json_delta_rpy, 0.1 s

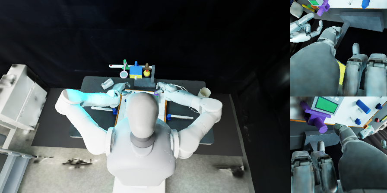R 513 -103 114, 3 39 -92, -96 27 9, 38, tips -49 -73 200, -46 -122 201, -24 -78 97, -3 -79 92, 16 -86 81. L 491 122 162, 27 -55 -79, 95 31 11, 40, tips -48 74 196, -46 123 196, -24 80 99, -4 81 93, 14 86 82. Camera -173 -13 1281, 47 1 -88, 2 -100 1

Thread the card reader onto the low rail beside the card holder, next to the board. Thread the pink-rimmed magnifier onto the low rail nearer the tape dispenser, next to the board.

{"right": {"position": {"x": 0.0, "y": 0.3, "z": 0.1}, "grip": 0.40}, "left": {"position": {"x": 13.7, "y": 19.7, "z": 12.4}, "rotation": {"roll": 0.9, "pitch": -1.0, "yaw": -0.8}, "grip": 0.51, "thumb": {"thumb_x": -0.6, "thumb_y": -1.2, "thumb_z": 0.3}, "index": {"index_x": -0.6, "index_y": 1.7, "index_z": 0.3}}}
